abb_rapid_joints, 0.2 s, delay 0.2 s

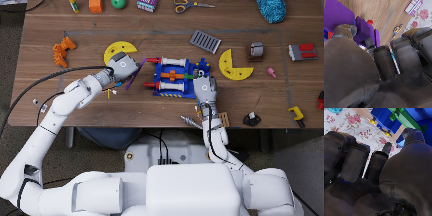R joints -73 -34 -39 -119 -91 -38 1, 478 -108 93, 65 -10 -76, -74 13 -66, 31, tips -58 -148 230, -56 -186 229, -25 -142 130, -7 -151 124, 12 -154 121. L joints 64 64 6 -122 51 -22 -11, 484 160 158, 37 -3 -93, 76 -56 32, 19, tips -51 151 225, -52 179 226, -20 146 129, -1 148 123, 18 153 118. Camera -14 54 1279, 29 -1 -96, -2 -100 0
T_ROB_R: MoveAbsJ [-72.9,-33.6,-38.7,-119.4,-91.4,-38.0,1.3], vmax, fine, tool0;
T_ROB_R: g_MoveTo 31.0;
T_ROB_R: Set_thumb [-57.9,-147.7,229.8];
T_ROB_R: Set_index [-55.7,-186.4,229.5];
T_ROB_R: Set_middle [-25.3,-141.9,130.5];
T_ROB_R: Set_ring [-7.0,-150.5,123.6];
T_ROB_R: Set_little [12.2,-154.5,120.9];
T_ROB_L: MoveAbsJ [63.7,63.6,5.6,-121.6,51.3,-22.0,-11.0], vmax, fine, tool0;
T_ROB_L: g_MoveTo 19.3;
T_ROB_L: Set_thumb [-51.1,150.7,225.0];
T_ROB_L: Set_index [-52.2,179.3,225.9];
T_ROB_L: Set_middle [-20.4,145.6,129.1];
T_ROB_L: Set_ring [-1.0,148.5,123.3];
T_ROB_L: Set_little [18.1,153.2,118.4];

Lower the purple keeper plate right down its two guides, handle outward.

T_ROB_R: g_MoveTo 33.6;
T_ROB_R: Set_thumb [-57.8,-148.0,229.7];
T_ROB_R: Set_index [-55.5,-185.8,229.4];
T_ROB_L: MoveAbsJ [54.8,54.5,12.9,-122.9,42.3,-10.6,-27.6], vmax, fine, tool0;
T_ROB_L: g_MoveTo 0.0;
